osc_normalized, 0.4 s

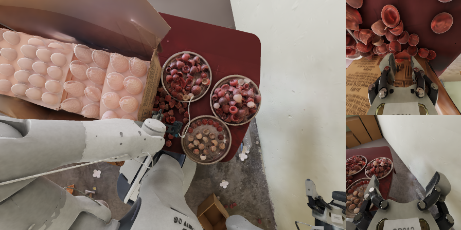R 456 -350 297, 92 25 -29, 25 -97 -2, 126. L 308 249 56, 12 13 -98, -98 -17 -14, 40. Camera 389 200 704, -3 -2 -100, 53 -85 0

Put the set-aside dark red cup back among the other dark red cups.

[0.000, 0.000, 0.000, 0.000, 0.000, 0.000, -1.00, -0.004, -0.003, -0.034, -0.005, 0.002, 0.001, 0.14]
